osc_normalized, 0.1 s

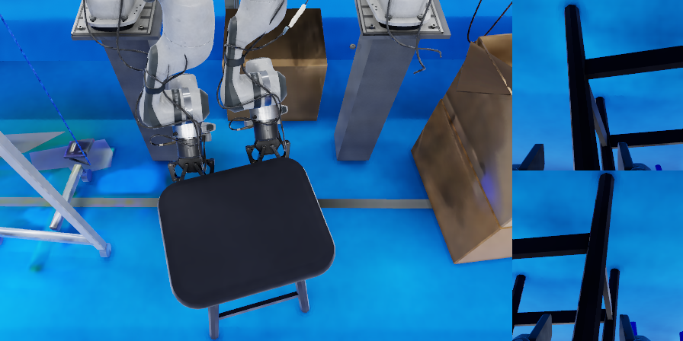R -349 -45 327, -64 -11 -76, 16 -99 1, 58. L -418 193 332, -65 -5 -76, 9 -100 0, 62. Camera -1012 -10 1449, 51 1 -86, 0 -100 -1

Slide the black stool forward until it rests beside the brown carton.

[-0.073, -0.005, 0.002, -0.002, 0.005, -0.001, -0.99, -0.070, -0.005, -0.001, 0.001, -0.003, 0.004, -0.99]
